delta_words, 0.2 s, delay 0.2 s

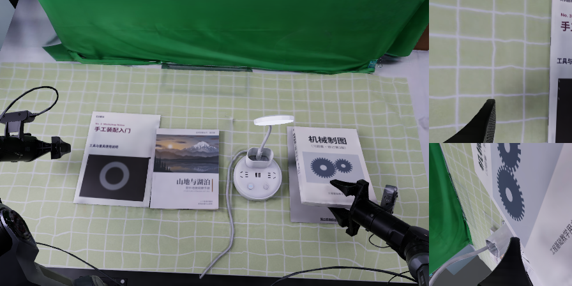R 308 852 210, -49 60 63, -2 71 -70, 58. L -432 854 330, 25 91 34, 97 -26 -2, 98. Camera 949, 1 93 38, 100 -1 0

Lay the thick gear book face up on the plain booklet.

R right 1 down 61 near 11 tipnear 13 cw 1 open 21 L right 0 tipaway 0 close 1
